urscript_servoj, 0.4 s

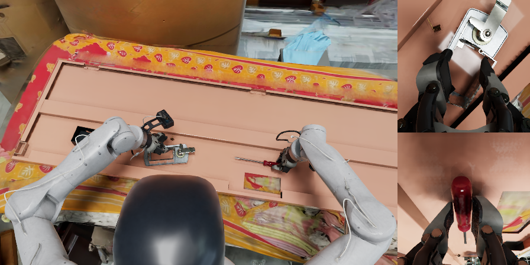R joints 15 -36 -29 -71 149 56 -31, 487 -351 31, 7 21 -98, -99 15 -4, 22. L joints 18 -51 -24 -87 13 -10 -61, 514 96 104, 26 -49 -83, -78 -62 11, 32. Camera 24 -49 1146, 47 2 -88, 5 -100 1
servoj([0.2564, -0.6368, -0.5067, -1.2416, 2.5950, 0.9757, -0.5490]) # right
rq_move(208) # right
servoj([0.3165, -0.8919, -0.4143, -1.5142, 0.2353, -0.1707, -1.0648]) # left
rq_move(188) # left

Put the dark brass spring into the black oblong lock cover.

servoj([0.2988, -0.6461, -0.5625, -1.2417, 2.6108, 0.9743, -0.5261]) # right
rq_move(172) # right
servoj([0.1872, -1.1377, -0.3588, -1.3373, 0.3089, 0.3601, -1.2670]) # left
rq_move(187) # left
